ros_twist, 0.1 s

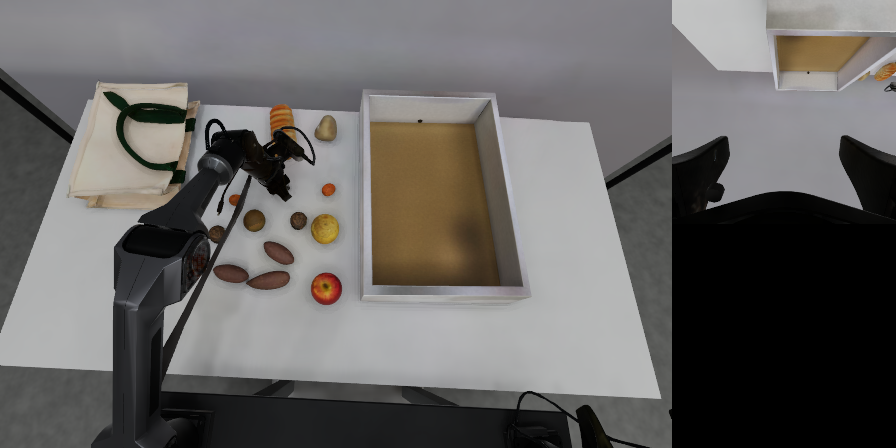R 107 -295 328, 90 4 -43, -5 100 -1, 99. L 533 204 14, 16 -20 -97, 78 63 0, 23. Camera 160 47 758, 35 2 -94, 6 -100 0

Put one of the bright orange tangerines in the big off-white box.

right_twist: {linear: {x: 0.000, y: 0.000, z: 0.000}, angular: {x: 0.00, y: 0.00, z: 0.00}}
right_gripper: {position: 0.099}
left_twist: {linear: {x: 0.004, y: -0.140, z: 0.168}, angular: {x: -0.17, y: -0.20, z: 0.08}}
left_gripper: {position: 0.020}
